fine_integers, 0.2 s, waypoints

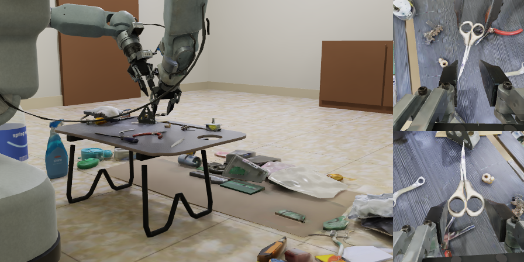R 504 -53 62, 27 58 -77, 91 -41 1, 45. L 530 26 120, -10 -60 -79, -98 18 -1, 24. Camera -505 -1156 295, 72 67 -19, 68 -73 0
50413,-5333,6244,-22280,-14501,-8188,4499,53009,2641,12016,16526,-19853,5751,2446

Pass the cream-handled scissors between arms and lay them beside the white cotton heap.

47836,-2273,5887,-23072,-13459,-8446,0,52385,6099,12077,17159,-19289,6037,2592
